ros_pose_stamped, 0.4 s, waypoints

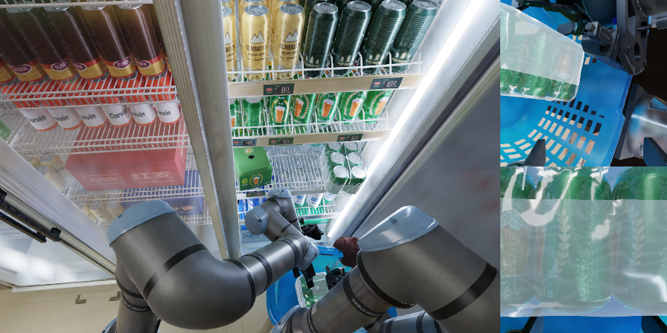R 277 -325 -205, -2 17 -99, 99 13 0, 87. L 285 -180 -37, -74 -27 -62, -55 -30 78, 87. Camera 73 2 890, 60 0 -80, -1 -100 0
right_pose: {position: {x: 0.2768, y: -0.3251, z: -0.2050}, orientation: {x: -0.656, y: -0.750, z: -0.055, w: 0.064}}
right_gripper: {position: 0.0874}
left_pose: {position: {x: 0.2847, y: -0.1797, z: -0.0367}, orientation: {x: 0.761, y: -0.482, z: -0.265, w: 0.345}}
left_gripper: {position: 0.0873}

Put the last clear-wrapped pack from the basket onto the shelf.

right_pose: {position: {x: 0.2709, y: -0.3009, z: -0.2055}, orientation: {x: -0.717, y: -0.687, z: -0.085, w: 0.084}}
right_gripper: {position: 0.0876}
left_pose: {position: {x: 0.2838, y: -0.1776, z: -0.0366}, orientation: {x: 0.744, y: -0.517, z: -0.261, w: 0.333}}
left_gripper: {position: 0.0876}
